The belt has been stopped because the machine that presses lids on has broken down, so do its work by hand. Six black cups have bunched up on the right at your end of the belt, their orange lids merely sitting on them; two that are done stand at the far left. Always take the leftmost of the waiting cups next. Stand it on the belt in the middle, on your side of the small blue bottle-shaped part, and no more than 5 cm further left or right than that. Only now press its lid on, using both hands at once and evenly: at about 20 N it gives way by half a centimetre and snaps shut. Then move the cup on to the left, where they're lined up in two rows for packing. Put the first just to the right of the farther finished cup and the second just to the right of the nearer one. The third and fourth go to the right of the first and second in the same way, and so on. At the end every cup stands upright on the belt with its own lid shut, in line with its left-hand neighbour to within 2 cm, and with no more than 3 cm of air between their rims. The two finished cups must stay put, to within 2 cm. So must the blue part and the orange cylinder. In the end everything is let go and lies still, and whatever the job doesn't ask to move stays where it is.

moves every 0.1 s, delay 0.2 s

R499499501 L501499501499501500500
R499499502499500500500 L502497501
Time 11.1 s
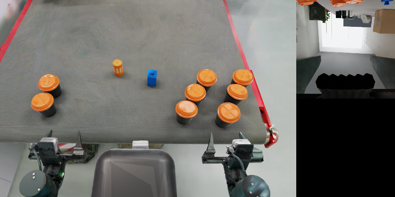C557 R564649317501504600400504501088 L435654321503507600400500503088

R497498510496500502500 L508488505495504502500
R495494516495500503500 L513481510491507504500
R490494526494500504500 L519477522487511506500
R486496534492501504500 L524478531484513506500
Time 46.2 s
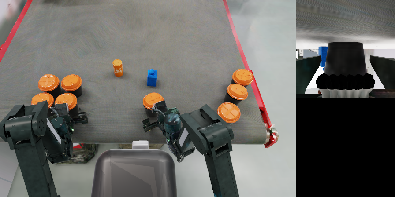C557 R511702367461536585409500458087 L415703367485536592401499484087

R504477492498500499500 L501455492
R502465496 L501451496
R500455500498498499500 L513462501496505500500
R499458498495496497500 L525479503494509500500
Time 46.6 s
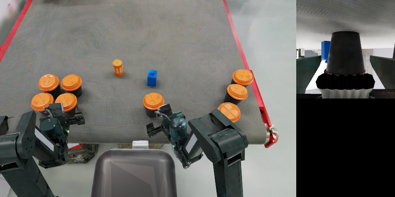C557 R514694361461537584409500458087 L416687361485536592401500484087

R507476509485491493500 L547496506490515500500
R516495519477486489500 L563500511488520500500
R524506528472485486500 L571503512487522501500
R524506532473484485500 L571503512488522501500
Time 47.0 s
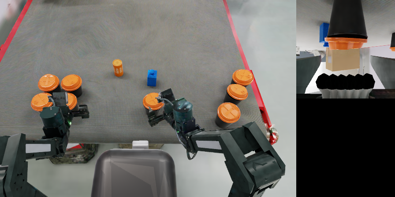C557 R515678365458545578412501452087 L428678364497543590400499496087

R517504525482489489500 L571503512488523502500
R510505512490494494500 L570503511488523503500
R501503503495497498500 L570502511488523504500
R500499503 L570503510488523505500
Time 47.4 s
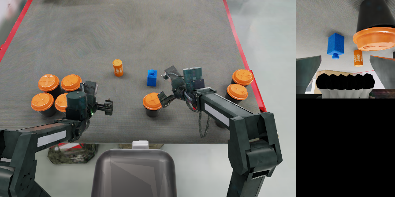C557 R523678378458570558420500441087 L455678370521556580403500525087

R499499502 L569502510489523505500
L567502510489522506500
R499500502501499501500 L551501509493517504500
R499499503 L536500507496512503500
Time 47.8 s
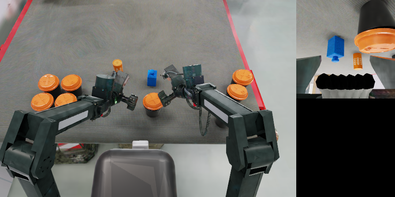C557 R524678379458572555420500440087 L483678376538567563414500552087

R499506503 L517507506499506501500
R499513502 L508512504
R500516500 L501515500500501500500
R501515498499500500500 L499513498499501501500
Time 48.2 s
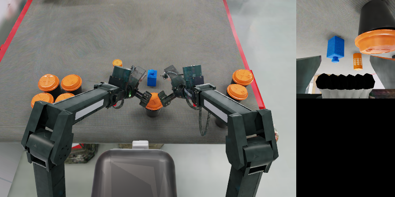C557 R524680380458572556421500439087 L495680379543572555422500562087

R503516494496500497500 L495515494497500503500
R507523488493500495500 L491523488494500506500
R511533480489501493500 L485535481489500509500
R514543474485502491500 L480546474485500513500
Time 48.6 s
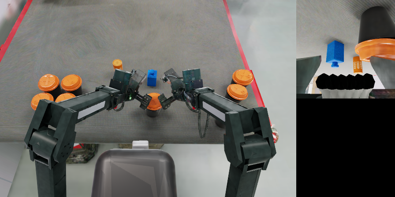C557 R524684379457572555421500439087 L495684379543572555422500562087

R514544474485502491500 L480547473485500513500
R514543474485502491500 L481544475486500512500
R514541475486502491500 L481543475486500512500
R513540475486502491500 L481543475486500512500
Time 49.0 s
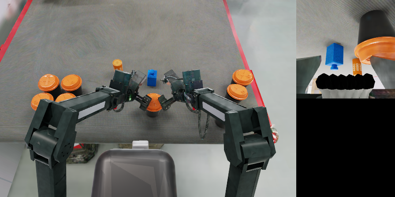C557 R524685378457572554421499439087 L495685378543573553422501563087

R514540475486502490500 L481543475486500513500
R514540475486502490500 L481543475486500513500
R514540475486502490500 L481543475487500513500
R514540475486502490500 L481543475487500513500
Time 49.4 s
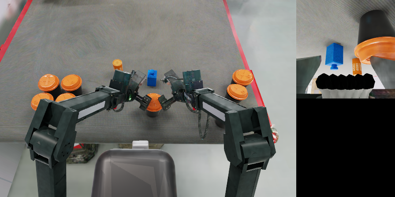C557 R524685379457572554421499438087 L495685378544573553422501563087

R514540475486502490500 L481543475487500513500
R514540475486502490500 L481543475487500513500
R507522486492501495500 L490523487493500507500
R500504497498501499500 L498503498499500501500
R499490500500501500500 L500490503502499499500
R499476502501501501500 L502480507504498498500
R510473498505504503500 L507475499512491493500
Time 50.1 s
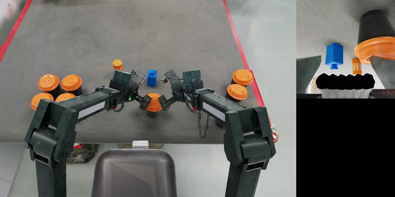C557 R524685378457572554421499439087 L495685378544572553422501563087

R522475495509507505500 L513473491519486487500
R542487484510511506500 L520481472525481483500
R553492475511514507500 L521484460529477481500
R559491472513515507500 L518500465524482485500
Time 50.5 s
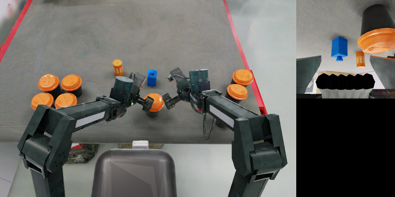C557 R530678375459568561417500444087 L497680374541560568415499553087

R560489472515515507500 L514513477518488489500
R560489472515515506500 L504532491509493495500
R560489472515514505500 L502541497504498497500
R560489471515514503500 L500529501502500499500
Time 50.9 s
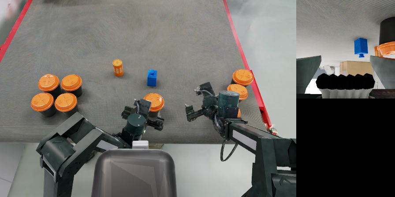C557 R554678363468556577407500462087 L504687360534537587407499537087

R561490470515514503500 L500514501501500500500
R554492473514513502500 L501500503
R547493475512511501500 L501499502
R528495485507507500500
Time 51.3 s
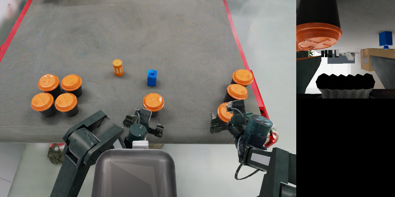C557 R579677351484542589402500482087 L504698359533536587407499536087

R514498493503504500500 L500498501
R504499498 L500498501
R501499499 L500498501
R499498500
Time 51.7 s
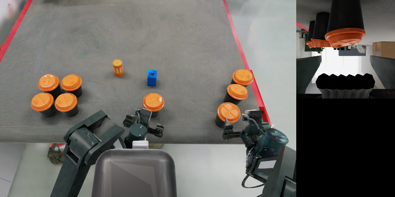C557 R590677345493535593400500492087 L504698359533536587407499536087

R499498500
R499498500
R499498500
R500498500
hold
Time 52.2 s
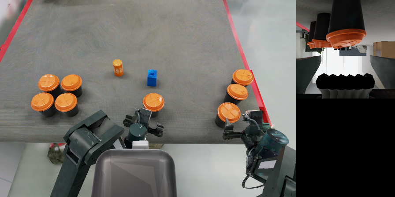C557 R590677345493535593400500492087 L504698359533535588407499536087

hold
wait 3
R501502501502500499500 L502502502
R501504502503500498500 L503504504499501500500
R502525503503501498500 L506510513
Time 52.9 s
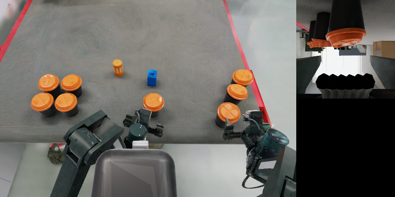C557 R590677345493534594400500492087 L504698360533535588407499536087

R502543504 L509515520
R501551511500502500500 L511517525
R500547520500502500500 L511517527
R499534528499501500500 L508513521
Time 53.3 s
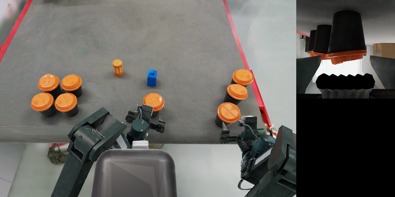C557 R590690346493534594400500492087 L507700366533534588407500536087

R498524530 L505510513499500501500
R498514526 L503506505
R497512518 L501505501
R499508509498500500500 L500504499
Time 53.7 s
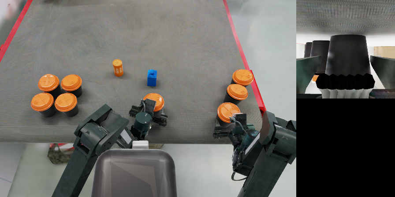C557 R589701357492534594400500492087 L510703374533534588407499535087

R499507502 L500504499
R499506498 L500505499
R499505497 L500504499
R499505498 L500503499
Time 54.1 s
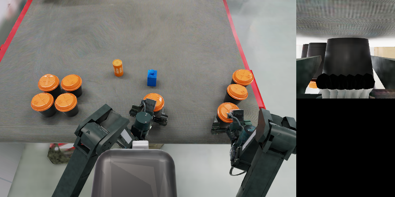C557 R589702361492534594400500492087 L510703374533534588407499535087

R499504498 L500502499
R499504498
R499503499
hold
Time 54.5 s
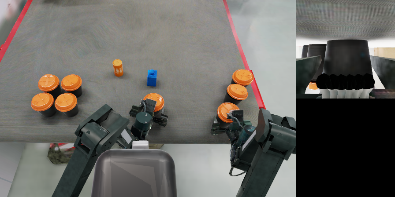C557 R589703361492535593400500492087 L510704374533535588407499536087

hold
hold
hold
R501500500500500500469 L500500500500500500469
R501500500501500500469 L500500500500499500469
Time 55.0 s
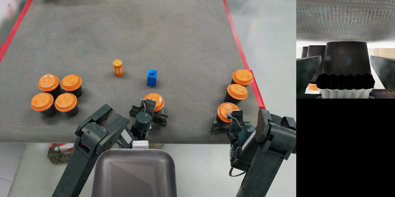C557 R589703361492535593400500492087 L510704374533535588407499536087

R500500500500500500482 L500500500500500500482
R500500499500500500490 L500501500500500500491
R500500499500500500490 L500500500500500500491
R500500499500500500490 L500500500500499500491
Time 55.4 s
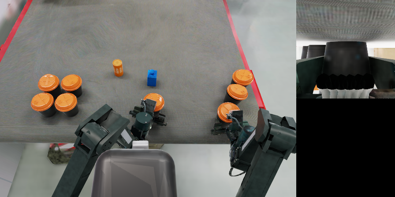C557 R589703361492535593400500492067 L510704374533535588407499536067

R500501499 L500501500
R500502499499500501490 L499502500499500500490
R500496499 L497496500499499501490
R500490499498501501490 L497490500499498501490
R487484504500500500490 L483485506499493500490
R475480509503498499490 L471481513501487498490
R452488512503495500490 L450487521502479498490
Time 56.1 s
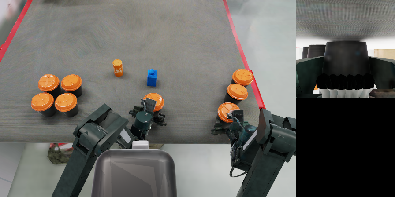C557 R588702360492537593400499492067 L509703374531537587406498535067

R440494513501494500490 L436494524501474499490
R432497514501492500490 L429497526501471500490
R433497514501493500490 L429495526501471500490
R433498515501493501490 L430495526501472499490
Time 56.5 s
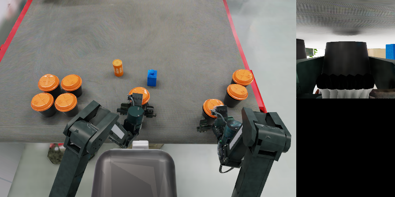C557 R568699364485537592401500484067 L489700381508537593400498509067

R432499514500493501490 L429497525501472499490
R432499514500493501490 L429498524501471500490
R432499514500493500490 L430499523501471500490
R433500513500493500490 L440500520501476500490
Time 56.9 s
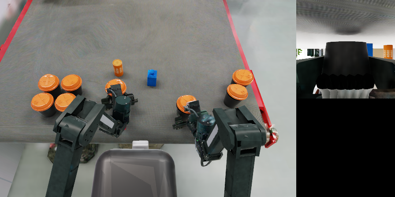C557 R540699368473537589404500471067 L462699391474536590404498473067

R434500513501493500490 L448501517501479500490
R450501511502494501490 L470507511502488499490
R464503508503496502490 L488511506502494499490
R484508506 L498511503
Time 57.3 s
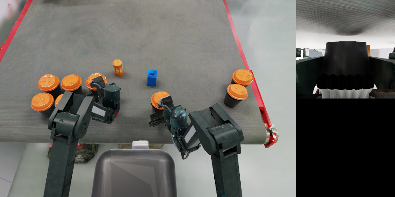C557 R514699373463536586408501460067 L440700398449535579416498446067

R493510503 L500505502501499500490
R499505503501500501490 L500502501
R500502502
R500502501
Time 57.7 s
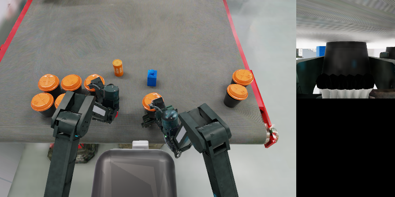C557 R507703374461535585409501458067 L439704399447535577417499444067

hold
hold
hold
hold
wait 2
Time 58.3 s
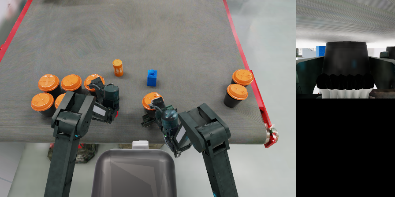C557 R507703374460535585409500458067 L439704399447535577417499444067

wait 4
R501501500500500500521 L500501499500500500522
R501501500500500500521 L500501499500500500522
R500499500500500500514 L500499500500500500514
R498494501 L500494502
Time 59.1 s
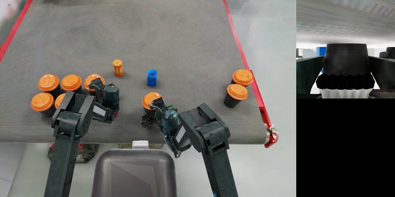C557 R508705374461536585409500458079 L439705399447535577417498444079

R498495501 L500494502
R498495501 L501495502
R498495501 L500496502
R500492496 L502495497
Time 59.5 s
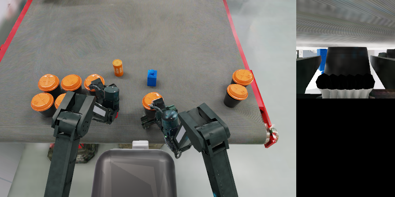C557 R508705374461536585409500458087 L439705399447536577417498444087

R503490491502500501500 L504494491502498500500
R510487478 L511490480501498500500
R515484466 L517487470
R513487471500500500500 L515475475499500500500
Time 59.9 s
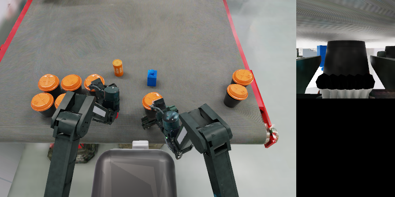C557 R509702371460535585409500458087 L440703396447535577417499444087

R509492481498500499500 L510467483497501501500
R505480490497500499500 L509456492496505500500
R503467495497501498500 L514450495495510500500
R501456499499500499500 L531463494491523498500
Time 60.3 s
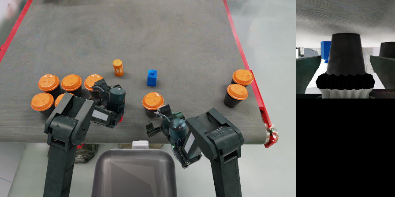C557 R513697361461536585409500458087 L446692389449536578416499446087

R500457498 L545480490488534497500
R501477500494497497500 L554499486484541498500
R502496502490494495500 L557505484483543499500
R512511513479488490500 L557506483483544501500
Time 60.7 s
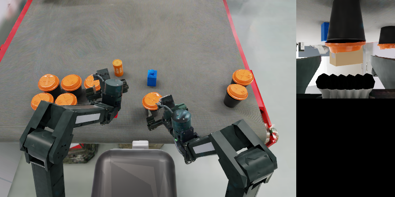C557 R513679361460535585409500458087 L459677387477545586403499474087

R520511526472484486500 L556506482483544503500
R523506533474485486500 L554504483485543504500
R521509530476486486500 L551503483486542506500
R512509518485491491500 L540504487490532506500
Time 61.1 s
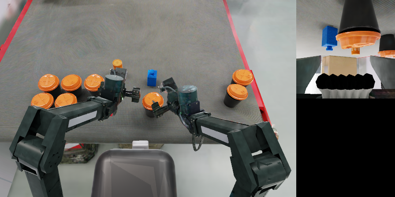C557 R518676372456557570415501447087 L480678382522562575404500529087

R506505508494496496500 L528504491494523504500
R499511502 L514510497498511502500
R499515502 L506514501500504501500
R500518499 L500517500
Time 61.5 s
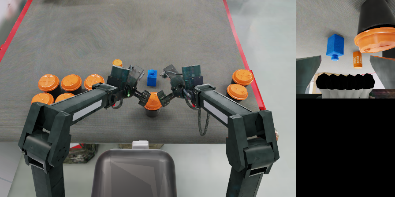C557 R523678380458571557420501440087 L494678379543571556421500561087

R501518496498499500500 L498516498499501501500
R504519492495499498500 L494519493496500504500
R507522488493500496500 L491522489493500506500
R511533481488501493500 L485534481489500510500
